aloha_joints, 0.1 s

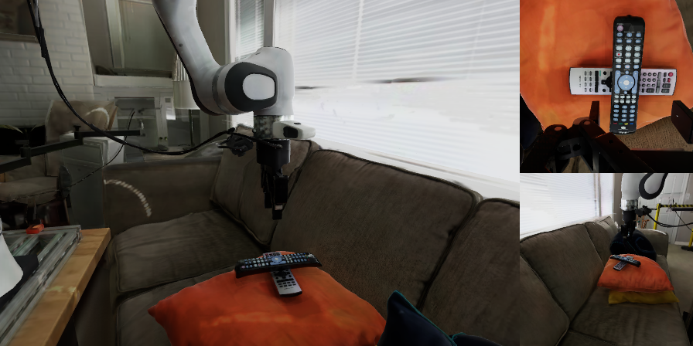R joints -1 20 12 -129 -14 148 25, 530 101 363, 0 -6 -100, 2 100 -6, 70. Camera 358 -466 622, 23 93 -27, 97 -24 2
[-0.017, 0.355, 0.210, -2.244, -0.251, 2.578, 0.435, 0.79]

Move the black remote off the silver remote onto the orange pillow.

[0.006, 0.476, 0.174, -2.178, -0.299, 2.637, 0.488, 0.80]
